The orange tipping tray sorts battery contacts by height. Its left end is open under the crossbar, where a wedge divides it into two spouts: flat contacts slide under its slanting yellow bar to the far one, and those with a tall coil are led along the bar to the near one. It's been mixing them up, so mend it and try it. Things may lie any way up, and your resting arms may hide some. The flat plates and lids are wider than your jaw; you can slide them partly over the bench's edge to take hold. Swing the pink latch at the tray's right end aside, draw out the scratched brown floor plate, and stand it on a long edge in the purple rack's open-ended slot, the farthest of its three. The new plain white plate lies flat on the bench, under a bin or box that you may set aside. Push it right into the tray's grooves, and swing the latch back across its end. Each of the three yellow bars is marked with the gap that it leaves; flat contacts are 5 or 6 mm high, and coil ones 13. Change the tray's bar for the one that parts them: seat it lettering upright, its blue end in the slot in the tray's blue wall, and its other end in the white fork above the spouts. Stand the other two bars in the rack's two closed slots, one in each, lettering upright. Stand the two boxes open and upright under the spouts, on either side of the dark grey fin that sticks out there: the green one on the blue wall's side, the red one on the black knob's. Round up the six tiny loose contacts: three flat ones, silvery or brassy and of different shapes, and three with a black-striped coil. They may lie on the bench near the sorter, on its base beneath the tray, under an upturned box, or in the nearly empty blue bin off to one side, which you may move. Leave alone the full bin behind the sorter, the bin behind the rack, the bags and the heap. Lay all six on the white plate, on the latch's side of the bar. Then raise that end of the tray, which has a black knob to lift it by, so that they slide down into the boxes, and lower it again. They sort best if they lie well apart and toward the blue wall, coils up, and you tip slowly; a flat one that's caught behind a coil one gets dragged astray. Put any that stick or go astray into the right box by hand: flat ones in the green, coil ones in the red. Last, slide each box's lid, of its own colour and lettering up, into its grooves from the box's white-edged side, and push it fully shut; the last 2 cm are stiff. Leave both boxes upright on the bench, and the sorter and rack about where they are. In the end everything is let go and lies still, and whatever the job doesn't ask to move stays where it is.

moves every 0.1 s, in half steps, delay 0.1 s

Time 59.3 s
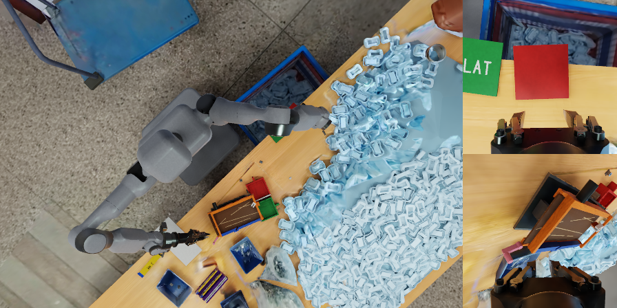C592 R471971132586551494539443572019e354862156 L597996275501600498564501576060e540847271

R491530536547532461500
R491532536548528460500
R488544530550526459500
R488550528548522460500
R487556526548518463500
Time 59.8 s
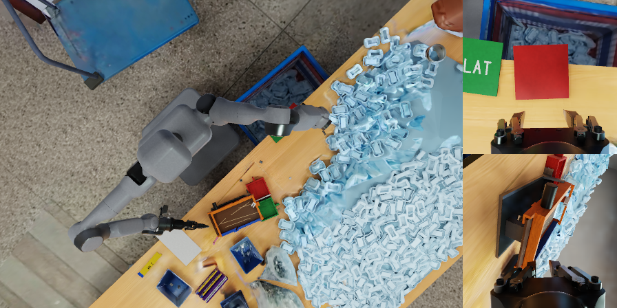C592 R470978142597520486523408530019e343889153 L597996275501600498564501576060e540847271

R486558524545516462500
R489546516533512474500
R491536508521508485500
R496514500509502492500
R496510500
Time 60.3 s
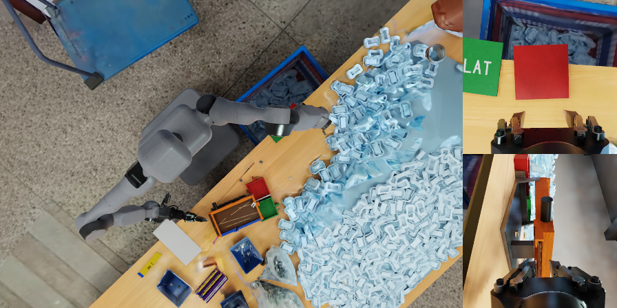C592 R468987147598500479500400500019e337916157 L597996275501600498564501576060e540847271

R498502497
hold
hold
R507500496
R517498493
R525496492
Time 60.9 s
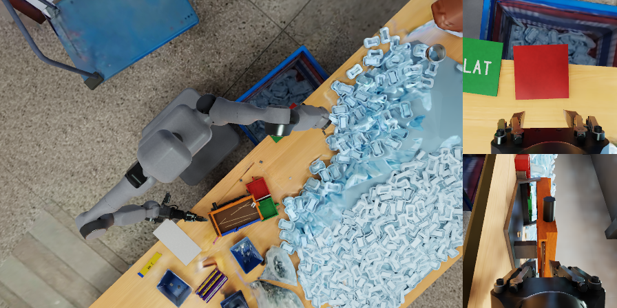C592 R469988147598500479500400499019e337918158 L597996275501600498564501576060e540847271

R528498493
R526498494
R522498494
R513498495499500498480
R503498498499500498480
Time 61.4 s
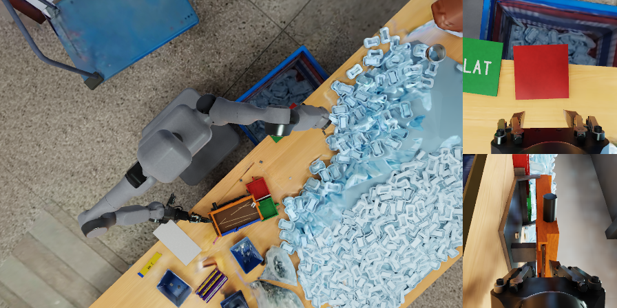C592 R475988145598500480500400499015e337923159 L597996275501600498564501576060e540847271

R499500498500502500489
hold
hold
hold
hold
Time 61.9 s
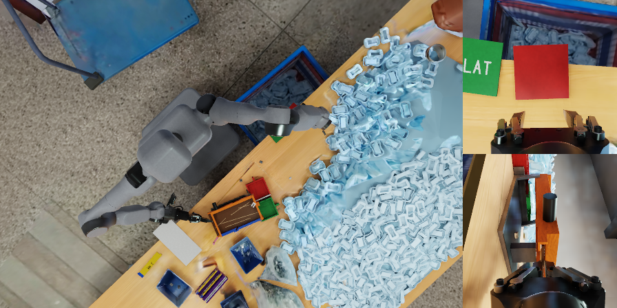C592 R475988145598500479500400499004e338923159 L597996275501600498564501576060e540847271

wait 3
R487500494
R474500487
R453500479
R438500474
R433502472
R433502472
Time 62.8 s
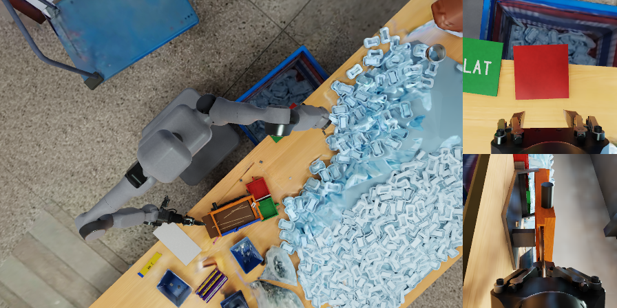C592 R465987141598500479499400499004e337915157 L597996275501600498564501576060e540847271

R430502472
R430502472
R446504479
R460502484
R480502493500498500515
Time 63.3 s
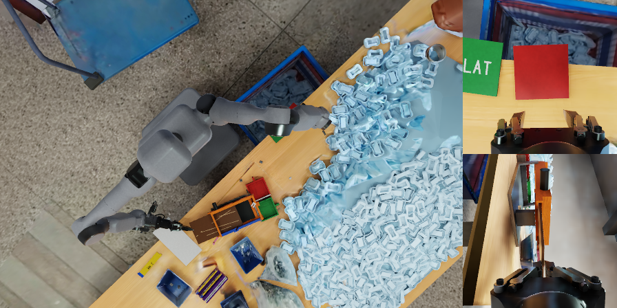C592 R449987134598500478499400499004e339906155 L597996275501600498564501576060e540847271

R493502500500498500515
R499500503500500500512
hold
hold
hold
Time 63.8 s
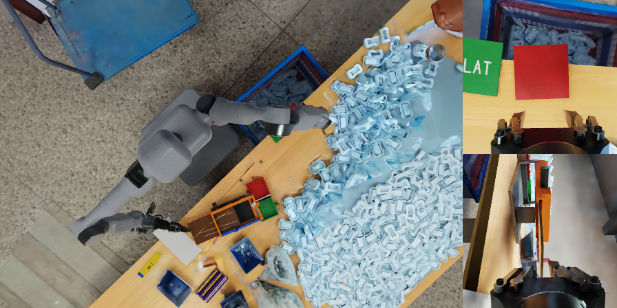C592 R448988133598500479500400500017e339905155 L597996275501600498564501576060e540847271

hold
R509502507500504500500
R519502512500510500500
R542500528502522499500
R560498539502530499500
R571494549505532497500
R570494544502534496500
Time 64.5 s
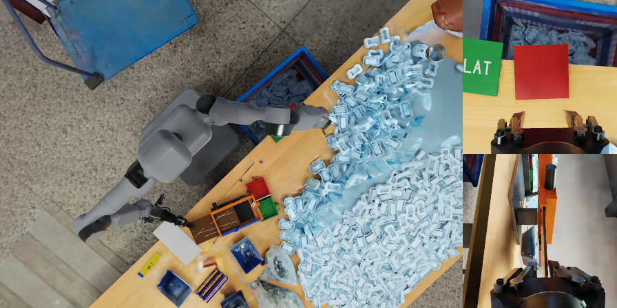C592 R458989139591501458501400501017e337915158 L597996275501600498564501576060e540847271

R554490533502524496500
R537490523502514496500
R518496508501506497483
R508498505502502499483e495514512
R502500499500500500490
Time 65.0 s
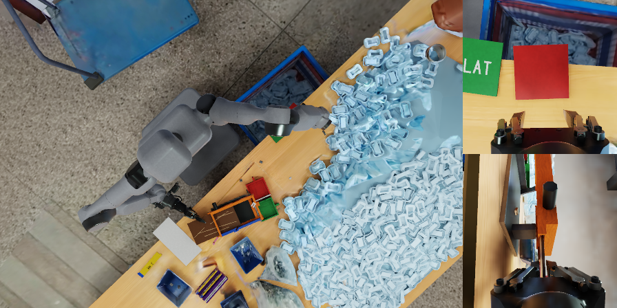C592 R466988144585500447500400500004e335929164 L597996275501600498564501576060e540847271

hold
hold
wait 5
R484500493 L497488495498494497500
R469500486 L491476489496490493500
R441500474 L482442473491482484500
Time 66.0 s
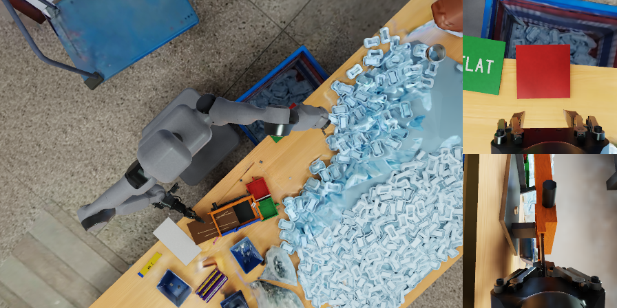C592 R465988143585500447499400499004e335927164 L597994275503600497562500578060e538845271

R421500468 L473418462488474479500
R414500465 L455412443483470480500
R414500465 L441420431480468482500
R414500465 L425438416477472488500e407442550
R412502466 L419450406475474494500e421454567
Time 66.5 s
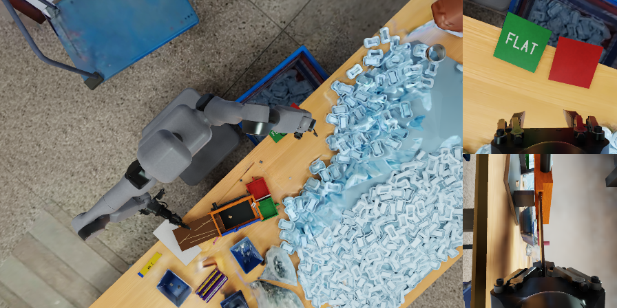C592 R444988134585500447499400499004e337910157 L588976261522597487540503592060e518829273

R423486471 L414462393472478503500
R432470475 L415468395475480508500
R459454485 L419476397479482512483e476490542
R475448494 L416480396482484517483e495498554
R491430493494500506497 L412482387478486522476
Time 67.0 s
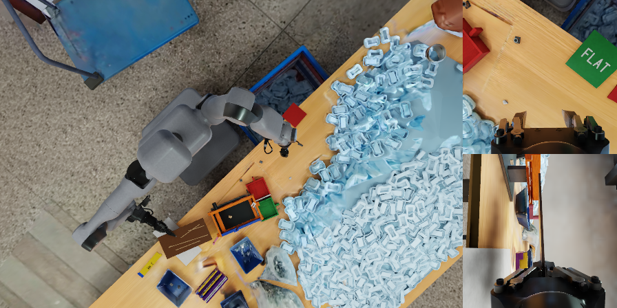C592 R428981127585500447500400500004e345894150 L567968236521594472518525595051e505822283

R494420485486500511497 L415486387479488524485
R508418474471500522497 L416494394482486525485e529510511
R517426467460502531497 L416500396484486524491e542516512
R526436466456502535497e513418530 L413500391482486525495
R530446468454500536497e502430538 L412506394484486524500
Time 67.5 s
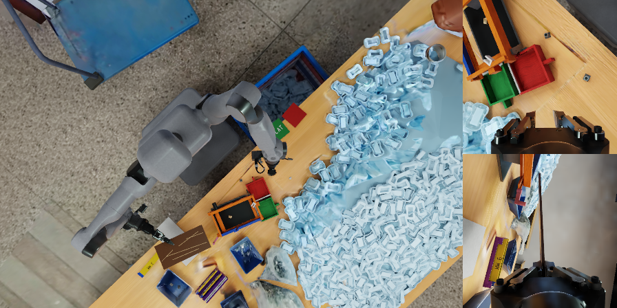C592 R429964120584504445520405523004e352872151 L546965207507590457496543590026e510825286

R524456474464500526497 L415512395488486523500e551524468
R519472484478498518497 L415514395491486524500e559532463
R516480491482498513497e479484531 L415516392493486527500
R513482490482498513497e428502568 L416520394499486531500
R517474478474498520497e400518598 L420532396508488533500
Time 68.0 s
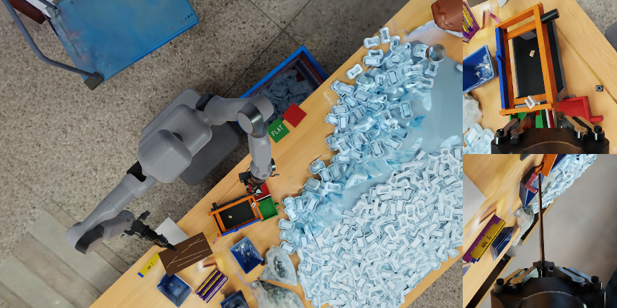C592 R433957114583509445539420546004e350862159 L524969181494586449472547584026e522832274

R521466469465498527497 L422538395511490535500e566570415
R529456459457496533497 L432556403520488537500e576592411
R533458457453492542497 L437566409524488541500
R539458456455490545497 L453578428529490537500
R541466460457488549497e507474517 L469584444530490531500
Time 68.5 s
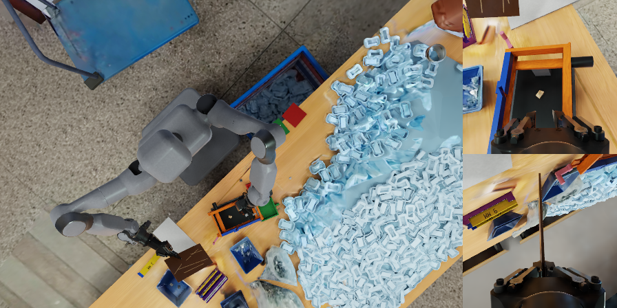C592 R439951104581517444557457570004e336863176 L504982159469588463451518585026e535849252

R543474463461488553497e501484521 L485564462523492519500e542600450
R541468460464490554497 L493540472513494511500e544582481
R546472464465488555497 L493512481503496510500
R546482468466490557497 L499502491
R546488468469494558497 L505498497
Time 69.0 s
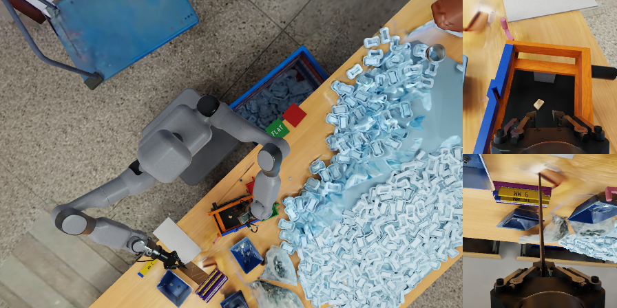C592 R448947093572539442557513581004e341856176 L500993153458587475446499584026e542867240

R550490471470494559497 L503498498e521520516
R552494474473492560497 L503498498e525524518
R550498471473494560497e576482436 L500498496
R550502466478492562497e602468440
R551506468483488561497
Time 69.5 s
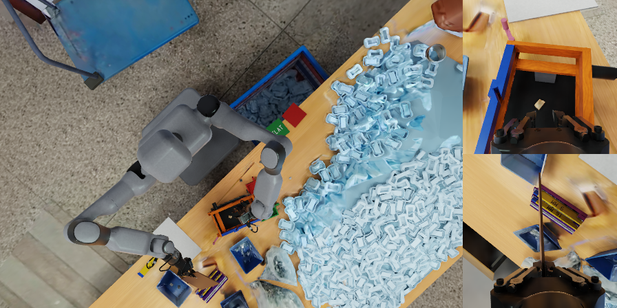C592 R458947084546558433532560574004e357849165 L500993153458587474446499584026e545870242

R548508460488484563497 Le516518511
R544514460495482563497 Le518520515
R542512452498482564497
R541514451503480563497e698462525
R540516449507480563497e696486526
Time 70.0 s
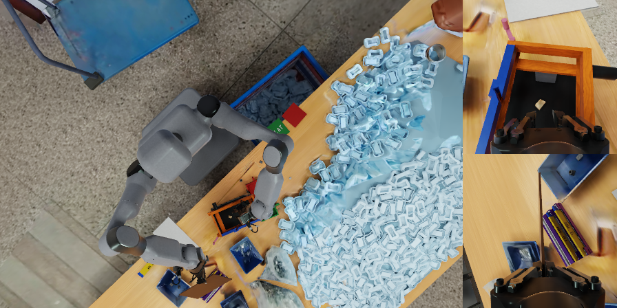C592 R468951076517574435482567572004e397838160 L500993153458587474446499584026e547873244

R535516442509480562497
R535522442514480559497 Le513516511
R536524444517478560497 Le514518512
R535526445517480557497e608600459
R535528445518482554497e588622448
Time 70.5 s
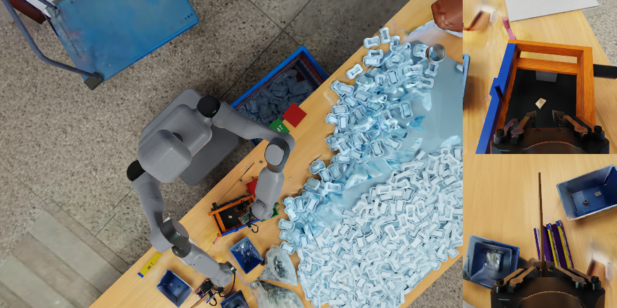C592 R477958065483584448437532571004e438846162 L500993153458587474446499584026e548875245

R533544457515486538497
R529554467509490527497
R512548481504496514497
R505536488e494536474 Le510514508
R499514494e478514474 Le511516510
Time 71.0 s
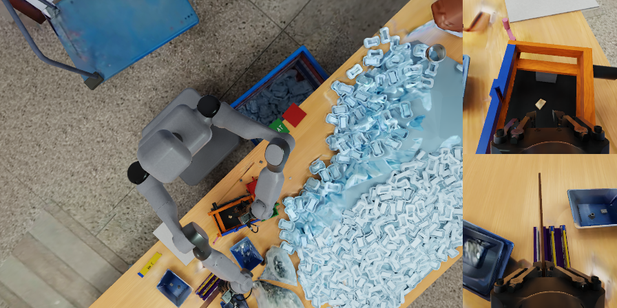C592 R482970058465582454425506566004e453870153 L500993153459587474446499584026e549875245

R500514504
R502504503
hold
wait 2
R501510497 L497498499495506496500
R504518495501498502497 L495498496489512493500
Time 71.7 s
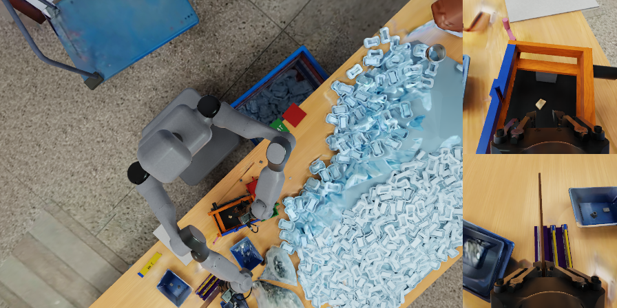C592 R482972057466582454425506566004e451872150 L500993153459587474446500584026e550877246

R503524498 L489496493482528485500
R503522498e490520483 L486496492475540477500
R502522499e486520480 L481494491486544469500e475476473
R503526501 L480496493498544462500e459472454
R503514501500500500514 L477490485508544458500
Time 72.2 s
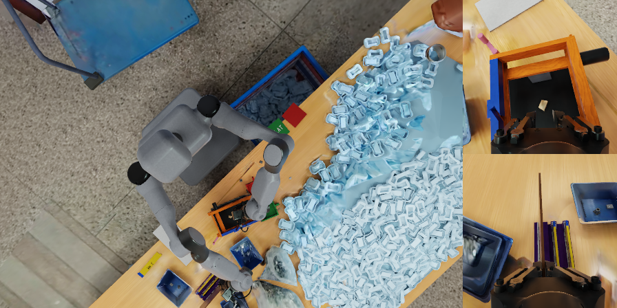C592 R482978057465582454425505566004e450876147 L499994151469591474476519595026e546874242

R502502499500500500513 L487492487517540458500
R502498499500500500510e487504489 L494492485521534460500e428490424
Re483506487 L499494487521528464500e463538438
R500504504 L492496486515520477500
R500502504 L481498488511514487500
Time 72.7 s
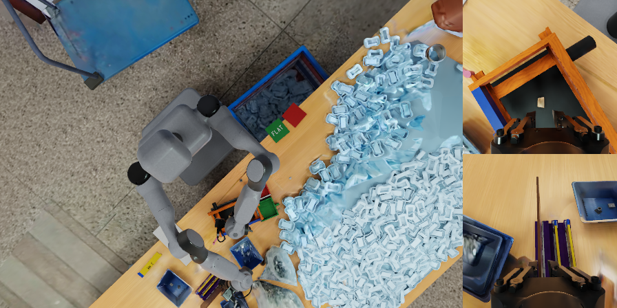C592 R483979057465582454425505566015e448878145 L499992150498600496512504599026e532872226

R498502501 L490498494506506494500e512550488
L484502496
hold
hold
hold
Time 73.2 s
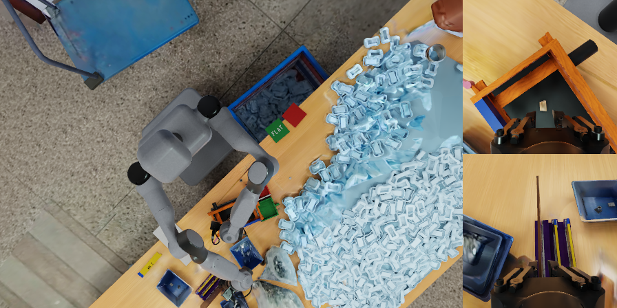C592 R483979057465582454425505566015e448878145 L497992149502600500516500599026e533881223

hold
R504490507 L501510497
R510478513 L502522499
R522454526 L500540500
R530440536 L498550501e513554495
R527448530 L497544502e514554496
R518466522e491480505 L493534504
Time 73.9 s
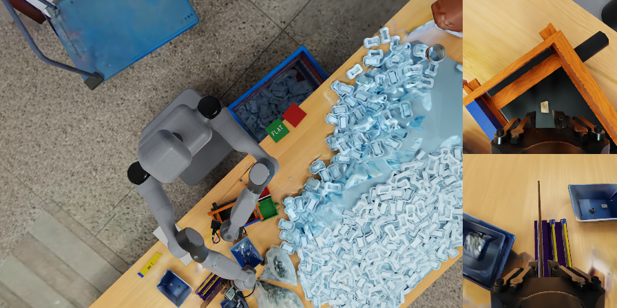C592 R486970062465582454425505566015e448873148 L498999149502600499516500599026e534886222

R505486513e491494496 L498516501
R504498507 L499508498
L501504497500500500495e509522504
L499504498500500500495e510526506
L494502501499500503476
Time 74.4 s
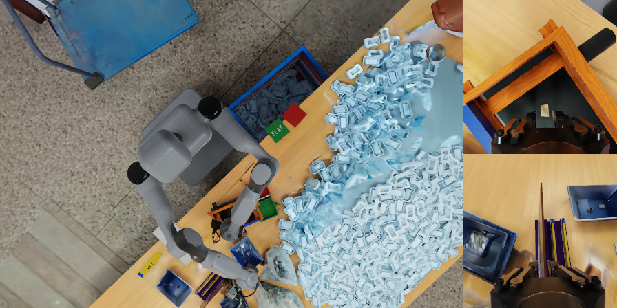C592 R488967064465582454425505566015e448871148 L498999149502600499516500599023e536892222

L497502502500500500478
L498502501500500500488
L497502502500502500490
L497500502500502500490
L497500502500502500490
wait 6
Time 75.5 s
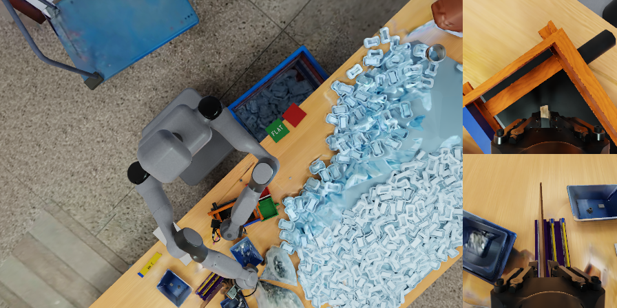C592 R488967064465582454425505566015e446870148 L497999149502600499516500599011e536893222

hold
R496500505502506492500 L500486500
R492502510504512484500 L500472500
R482504517509524464500 L502442499
R477510528513534451500 L501418497
R470508532515538447500 L501404495
R474512539517538446500 L501404497
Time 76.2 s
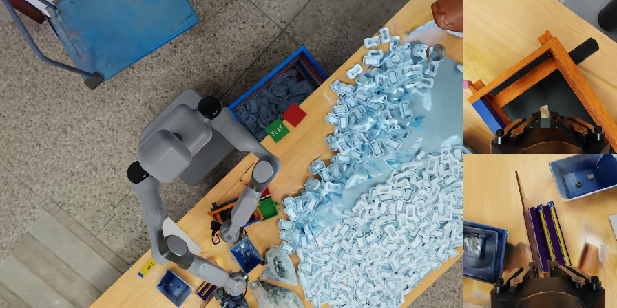C592 R484969068482592465444519581015e429866142 L498991149502600500516500599011e537887224

R474512539517538446500 L518426499500488507490
R472512540517538446500 L537446499501476513490
R476512542520538447500 L544470500501476513490
R474512543522538447500e356534504 L533484497501482509490
R473510541522538447500e363538516 L513496499500492504490e500486507
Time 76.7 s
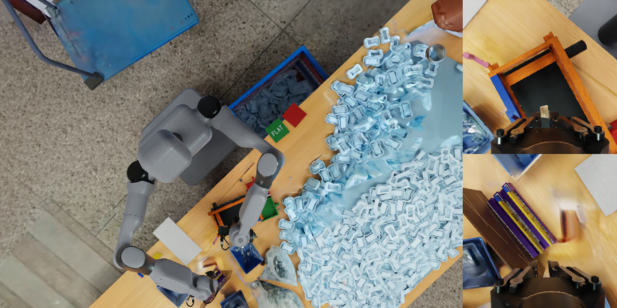C592 R477972077521596480489522597015e390871136 L503977149494600500504500600011e540881230

R468510537522538450500 L504500500e494482501
R469514542527538452500 L506498499
R474510543529538451500
R474508539529538451500e388582550
R472510540531538449500e394588560
